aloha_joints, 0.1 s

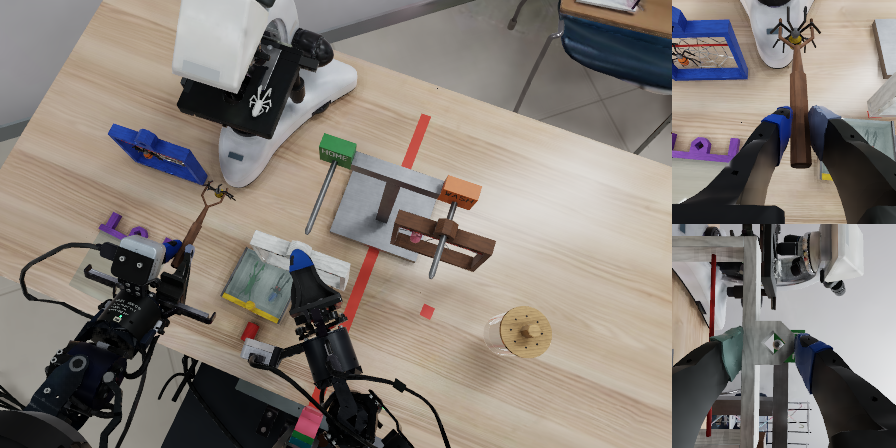R joints 8 21 -67 85 -76 -22 -15, 259 87 202, 75 66 -1, 0 1 100, 31. L joints 44 -27 -8 119 -26 10 11, 218 236 176, 85 3 -52, 2 -100 -2, 11. Camera 160 -3 820, 25 10 -96, 38 -93 0
[0.760, -0.466, -0.133, 2.082, -0.457, 0.173, 0.191, 0.11, 0.144, 0.363, -1.172, 1.490, -1.320, -0.378, -0.267, 0.31]

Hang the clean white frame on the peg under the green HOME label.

[0.760, -0.466, -0.133, 2.082, -0.457, 0.173, 0.191, 0.00, 0.166, 0.358, -1.169, 1.469, -1.302, -0.394, -0.253, 0.00]
